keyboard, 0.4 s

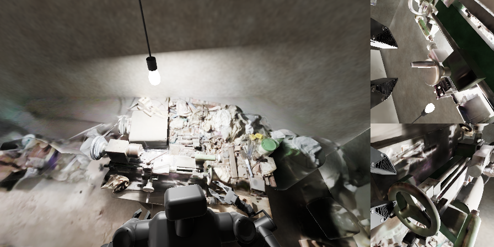R 172 1046 312, -74 30 61, 56 -24 79, 46. L -242 1003 151, 49 -45 75, -74 -66 9, 51. Camera 1161, -1 78 62, 100 1 0

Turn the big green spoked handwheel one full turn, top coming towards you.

R> d4 r56 w8 k39 e7 j16 L> x1
